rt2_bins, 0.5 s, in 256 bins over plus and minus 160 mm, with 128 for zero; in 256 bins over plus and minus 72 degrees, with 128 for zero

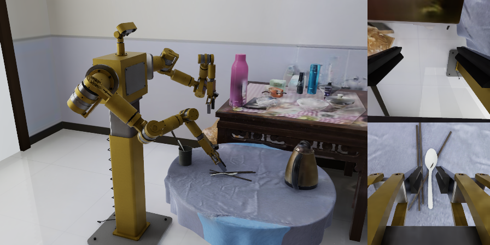R 580 -42 50, 55 21 -81, 34 -94 -1, 27. L 350 492 182, 1 0 -100, 1 -100 0, 91. Camera 945 -1673 920, -32 88 -34, 94 35 0

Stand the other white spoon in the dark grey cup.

0 128 128 113 128 128 128 255 128 128 128 128 128 128 0
